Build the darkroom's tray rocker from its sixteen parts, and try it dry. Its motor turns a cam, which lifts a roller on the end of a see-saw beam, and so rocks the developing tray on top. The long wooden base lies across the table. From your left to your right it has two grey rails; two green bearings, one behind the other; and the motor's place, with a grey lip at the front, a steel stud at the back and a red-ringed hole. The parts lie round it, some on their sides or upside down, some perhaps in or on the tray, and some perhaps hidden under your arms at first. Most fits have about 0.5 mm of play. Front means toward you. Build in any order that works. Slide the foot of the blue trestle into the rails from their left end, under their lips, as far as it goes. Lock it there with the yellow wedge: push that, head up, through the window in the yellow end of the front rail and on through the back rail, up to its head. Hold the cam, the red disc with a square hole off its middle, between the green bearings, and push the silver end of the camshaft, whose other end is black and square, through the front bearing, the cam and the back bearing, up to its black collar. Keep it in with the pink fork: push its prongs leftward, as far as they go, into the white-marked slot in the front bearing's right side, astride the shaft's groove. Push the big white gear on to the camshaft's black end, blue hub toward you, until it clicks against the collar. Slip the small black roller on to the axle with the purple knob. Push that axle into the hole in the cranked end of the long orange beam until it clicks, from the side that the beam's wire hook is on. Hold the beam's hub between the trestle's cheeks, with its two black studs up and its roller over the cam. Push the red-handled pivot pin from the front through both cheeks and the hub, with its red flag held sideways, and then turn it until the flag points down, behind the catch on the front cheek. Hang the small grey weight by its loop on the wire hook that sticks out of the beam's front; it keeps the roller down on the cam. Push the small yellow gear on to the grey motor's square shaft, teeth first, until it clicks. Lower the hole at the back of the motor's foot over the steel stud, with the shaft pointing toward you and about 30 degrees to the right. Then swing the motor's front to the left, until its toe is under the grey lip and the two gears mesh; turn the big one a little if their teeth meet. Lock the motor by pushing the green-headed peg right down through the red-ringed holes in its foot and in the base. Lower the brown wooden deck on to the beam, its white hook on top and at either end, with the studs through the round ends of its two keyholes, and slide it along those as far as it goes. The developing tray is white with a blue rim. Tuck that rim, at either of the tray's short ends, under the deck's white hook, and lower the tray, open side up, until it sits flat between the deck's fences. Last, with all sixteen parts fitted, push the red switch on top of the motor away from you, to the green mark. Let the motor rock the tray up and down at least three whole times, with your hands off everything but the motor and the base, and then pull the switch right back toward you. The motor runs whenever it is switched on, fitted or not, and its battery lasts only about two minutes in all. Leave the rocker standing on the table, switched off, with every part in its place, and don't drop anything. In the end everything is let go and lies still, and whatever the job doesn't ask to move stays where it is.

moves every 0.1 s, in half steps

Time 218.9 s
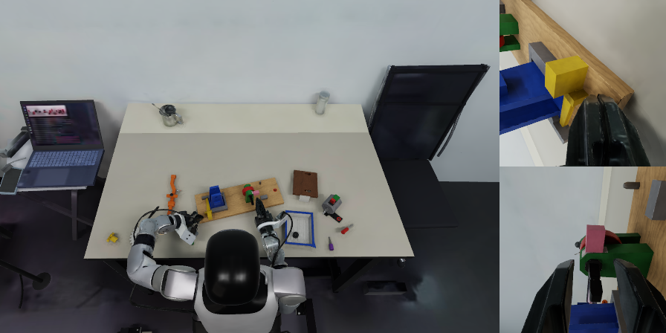C556 R512750384473501596502600499029e532743294 L461763370565563543447578467000e424722311

L494520489493500506500
L492520488490500507500
L493522486490500507500
L495520487493500506500
L495520487493500506500
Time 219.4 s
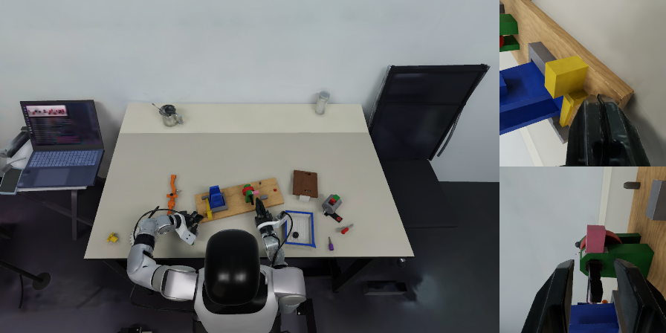C556 R512750384473501596502600500029e533743294 L461763370565563542446577467000e424722311

L495520487493500506500
R518480499505500485500 L495514491495500502500
R537462501510500469500 L497506497497500501500
R549450498514500458509 L497504497500500500500
R547452497515502456509 L501500498
R543462493518504455505 L499498497
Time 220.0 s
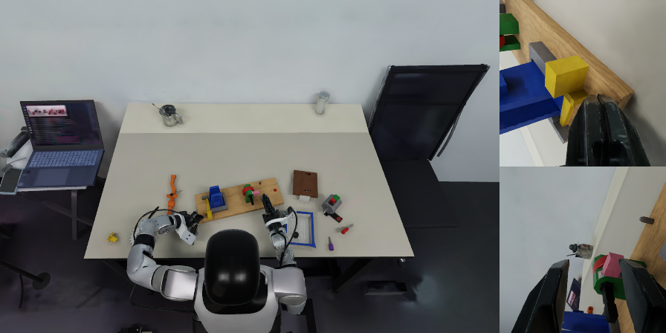C556 R520743384473500596525597507037e539742294 L461763370565563543446578467000e424722311

R540472489520506456500 L499492497
R539482487522508457500 L497480497
R537482486523508458500 L497466497
R535484485525506459500 L475460502495484491500
R535484485526504457500 L455454508493470481500
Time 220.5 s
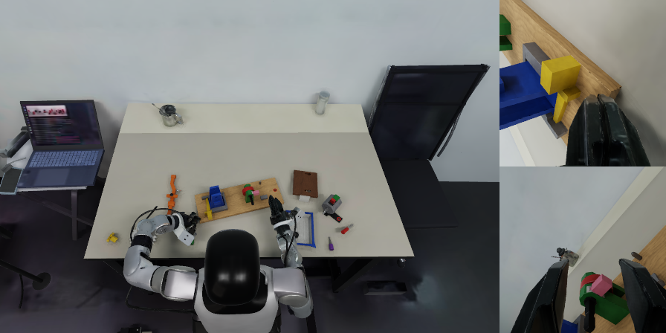C556 R527739381475492597553582520037e544740291 L457762367561568540445573460000e422720309

R535488485526502457500 L443456514491460476536
R537492486524502456500 L444456517491458476536
R537494486524500456500 L446458517491456476526
R537494486522500455500 L445456519492456479507
R538496484522498455500 L452458520492456479500
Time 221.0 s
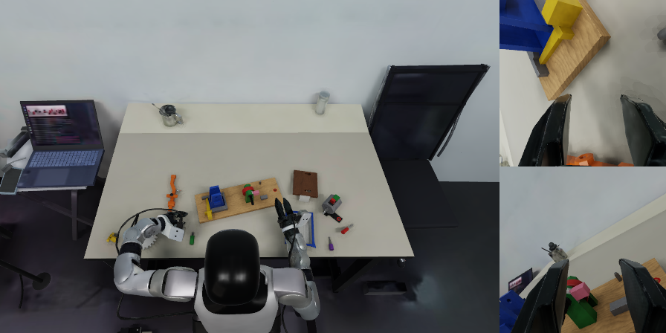C556 R533737378470483594575557534037e549738289 L445758367555567550470572437035e419717303

R538494484522498455500 L452458520492456479500
R538496484522496455500 L454462519492456479500
R538496484522496457500 L455462517494456480500
R538498484520494456500 L459464519494456480500
R538498484520494456500 L460462519494456480500
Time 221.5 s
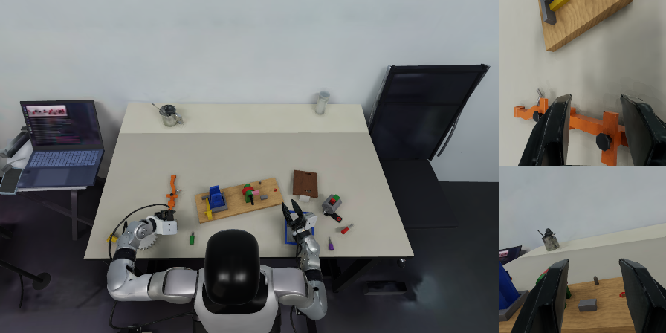C556 R539736375459480589585526545037e554736290 L435755368546567558501565424035e417714297

R537498486519492454500 L461466518491456481500
R537498486518492455500 L462468516491456481500
R537498486518490455500 L467470516490456482500
R537498486518490455500 L468472516490456482500
R540500485516490455500 L471474515490456482500
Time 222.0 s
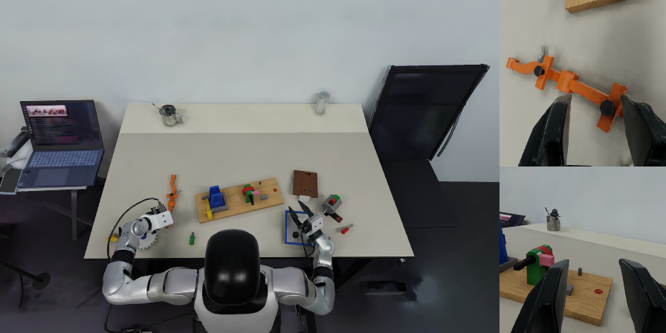C556 R545736372445484582583492555037e558733293 L428753368536570562532553422035e415711295

R540500485514490454500 L472476514490456482500
R540500485512490453500 L473476512490456484500
R540500485512488455500 L475478513490456484500
R540502485510488454500 L479482512490456484500
R540504485510488454500 L481484513490456484500
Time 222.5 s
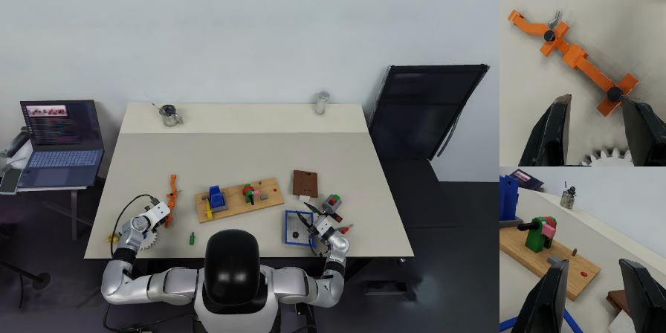C556 R550736369433495574570464561037e562729297 L425752369526574562558539429035e415710295

R540506485508488453500 L483484512489456486500
R540506485507488455500 L485486509487456485500
R542504484505490454500 L490490507487456485500
R541506483503490455500 L493494506485456484500
R541506483504488453500 L496496505485456484500
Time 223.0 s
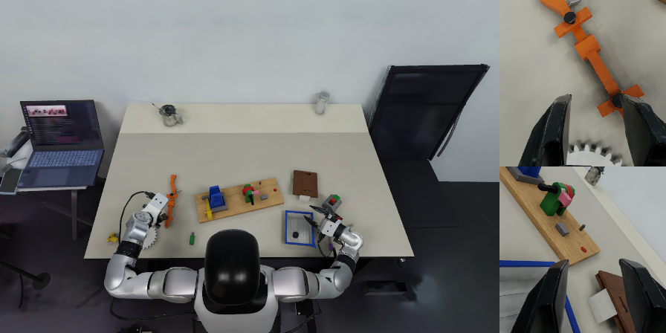C556 R555737366426516566546441566037e566724303 L423751370516579560581523447035e416711299

R540506485501488454500 L497500503485456484500
R542506486501490454500 L500504500482458485500
R542508484499490453500 L501502503484458486500
R541510483496490454500 L499502502483456488500
R541510481495490454500 L504506500482456485500
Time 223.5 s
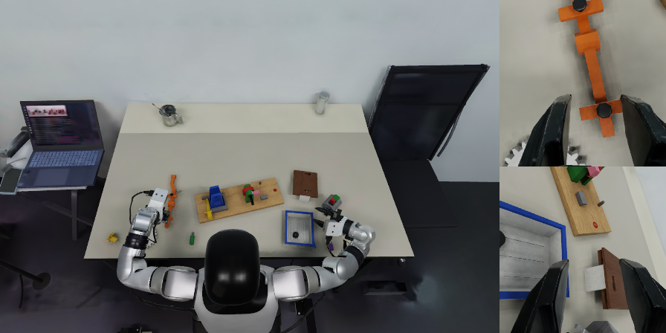C556 R562739363429542557514429570037e568717310 L426753371509585552597505475035e420717308

R540512481493488453500 L507522508483458488500
R538512484494488455500 L507538519484460491500
R541510483492490455500 L502530514489474495500
R541512483490490454500 L483506508497484503500e502494510
R541512481490492454500 L483492503501494507500e486484496
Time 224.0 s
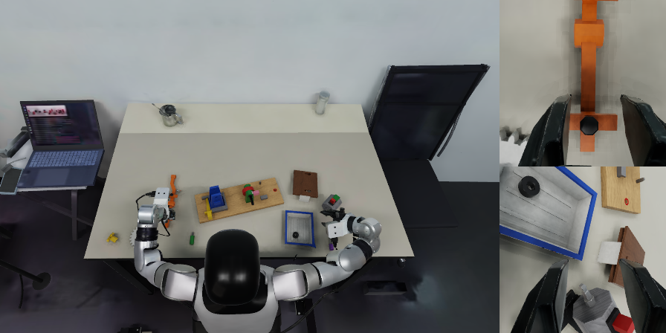C556 R569741361443567548482433572037e570709312 L428759372505590544600497495035e427723316

R541512481490492454500 L497490507
R542512480487494455500e503460512 L503494508
R543510482487492457500e511456496 L497490507
R532508484491500467500 L495492506
R528512482490502469500e522474442 L496494505
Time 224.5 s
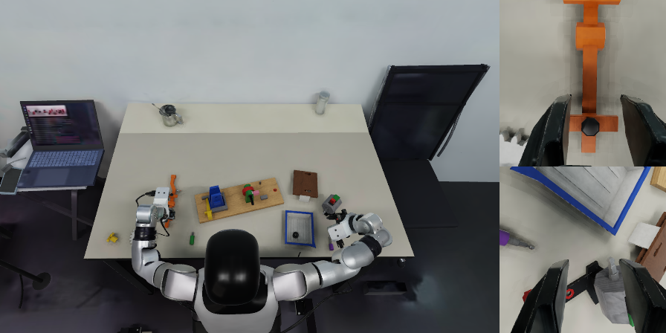C556 R576745356463585537459449576037e572702311 L428759373504589545600498494035e426721315

R524498495493498462500 L500494504e487484494
R530492507496496456500 Le485482493
R538504493489498456500
R540500494490500454500 L507504499
R542496495490500454500
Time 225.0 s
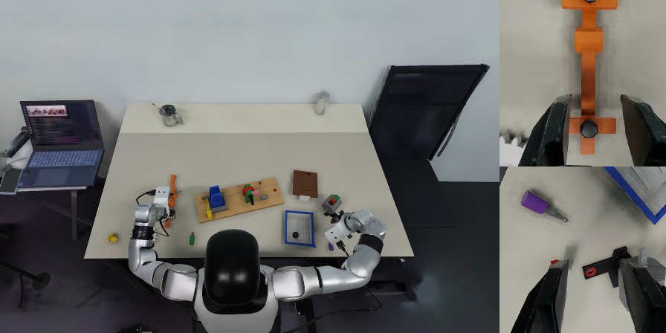C556 R582747354489596527443472577037e575697304 L428758373504589545600498494035e424719315

R544496496490502454500
R544496496490502454500 Le487482494
R542504495490504463500 Le485480493
R534506498494504473500
R530508502497506481500 L504504500
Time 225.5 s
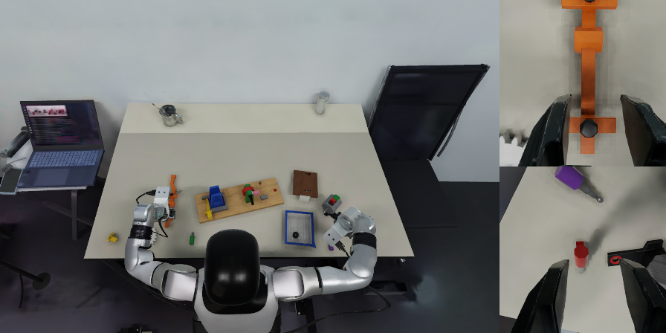C556 R586749353512597519437492577037e575696303 L428758373504589546600498494035e423717314

R525504503500506485500
R524504504499506487500
R523502504499504487500
R523504502499504488500 Le491484496
R524498500500506489500 Le491482496
